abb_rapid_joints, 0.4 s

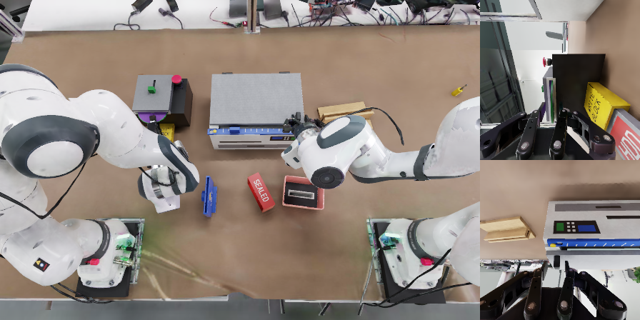R joints 44 0 12 -143 -90 138 -48, 390 -152 189, 78 -1 -63, 2 100 0, 39. L joints -33 31 -17 -156 115 80 -91, 427 379 113, 97 24 0, -1 1 -100, 31. Camera -14 35 938, 32 2 -95, 0 -100 -2
T_ROB_R: MoveAbsJ [43.8,0.3,12.3,-143.4,-89.9,138.2,-47.5], vmax, fine, tool0;
T_ROB_R: g_MoveTo 39.2;
T_ROB_L: MoveAbsJ [-33.1,30.8,-17.1,-155.8,115.0,80.4,-91.3], vmax, fine, tool0;
T_ROB_L: g_MoveTo 30.6;

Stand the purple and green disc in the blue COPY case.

T_ROB_R: g_MoveTo 39.5;
T_ROB_L: MoveAbsJ [-33.1,30.6,-17.1,-156.3,115.1,80.4,-91.3], vmax, fine, tool0;
T_ROB_L: g_MoveTo 30.0;
